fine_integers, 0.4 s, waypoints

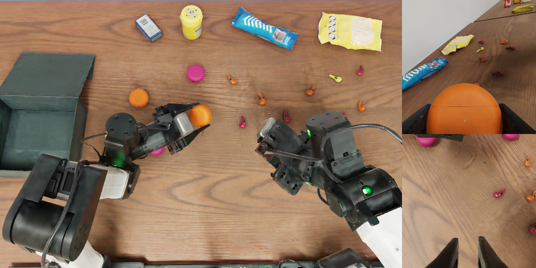R 237 -111 193, 44 45 -78, 79 -60 10, 16. L 336 28 143, 46 -88 -10, -87 -43 -26, 49. Camera 31 31 906, 33 -1 -94, -1 -100 1
23659,-11144,19307,-24716,-12780,-9363,1561,33632,2814,14304,15616,-12511,16578,4892

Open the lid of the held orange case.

27280,-2836,22736,-19364,-19328,-8897,0,29799,2043,14615,12768,-13004,15556,3776
